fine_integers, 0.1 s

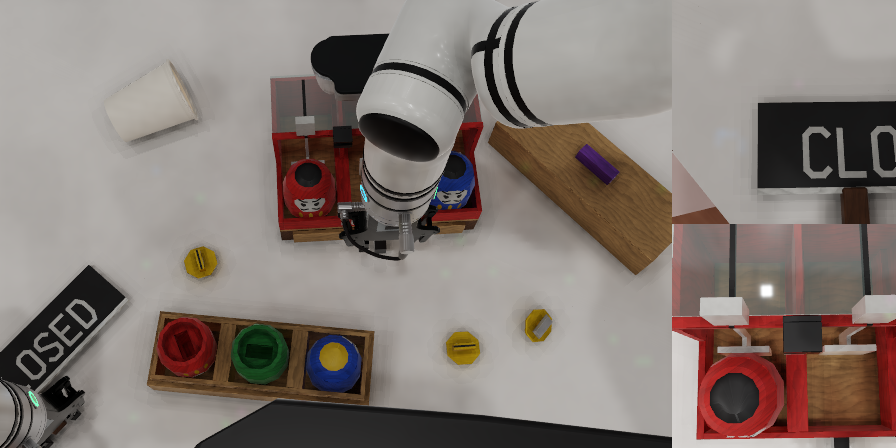R 352 -47 72, 9 0 -100, -2 -100 0, 34. L 209 284 14, 9 9 -99, 71 -71 0, 29. Camera 105 21 764, 36 -3 -93, -8 -100 0
35194,-4709,7172,31372,-333,1441,3384,20868,28358,1437,-28514,-11812,-1783,2914

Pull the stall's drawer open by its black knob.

35197,-4709,7173,31379,-326,1437,3364,20776,28320,2305,-28504,-11827,-1773,2970
